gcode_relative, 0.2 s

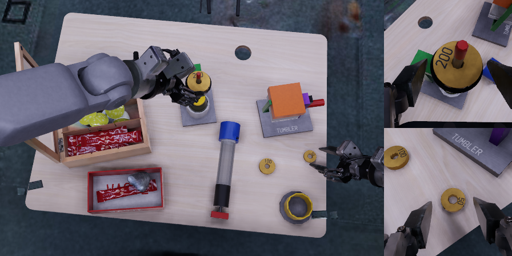R 455 -317 33, 31 57 -76, 88 -47 0, 51. L 572 19 207, 38 -55 -74, -82 -57 0, 69. Camera 169 -5 1165, 29 3 -96, 9 -100 0

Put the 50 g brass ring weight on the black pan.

T1 G91 G1 X1.7 Y3.4 Z-6.3 A0.0 B0.0 C0.0 S49.5
T2 G91 G1 X0.0 Y0.0 Z0.0 A0.0 B0.0 C0.0 S70.3
